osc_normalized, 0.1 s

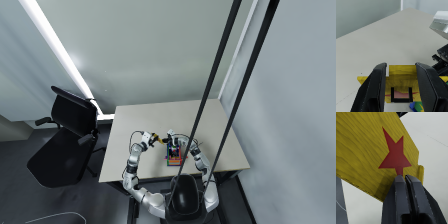R 404 90 202, 32 88 -35, 83 -44 -34, 0. L 400 132 294, 72 -64 -27, -67 -74 -4, 28. Camera -77 75 1094, 65 -4 -76, -9 -100 -2

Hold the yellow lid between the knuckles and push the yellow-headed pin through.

[-0.003, -0.025, 0.015, 0.000, -0.015, -0.011, 1.00, 0.000, 0.000, 0.000, 0.000, 0.000, 0.000, 0.41]
